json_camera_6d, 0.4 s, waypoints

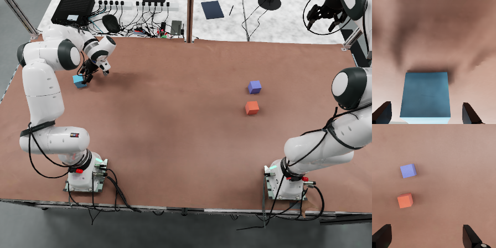R 587 -416 954, -2 52 85, 100 9 -3, 89. L -676 -296 1399, -70 53 48, 33 84 -44, 89. Camera 1175, 1 -45 -89
{"right": {"position": [0.587, -0.416, 0.954], "rotation": [0.090, -0.848, 0.522, 0.996, 0.086, -0.031], "gripper": 0.089}, "left": {"position": [-0.676, -0.296, 1.399], "rotation": [0.633, 0.150, 0.759, 0.327, 0.837, -0.438], "gripper": 0.089}}

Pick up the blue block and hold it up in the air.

{"right": {"position": [0.587, -0.416, 0.954], "rotation": [0.090, -0.848, 0.522, 0.996, 0.086, -0.031], "gripper": 0.089}, "left": {"position": [-0.680, -0.290, 1.412], "rotation": [0.626, 0.132, 0.769, 0.344, 0.838, -0.424], "gripper": 0.089}}
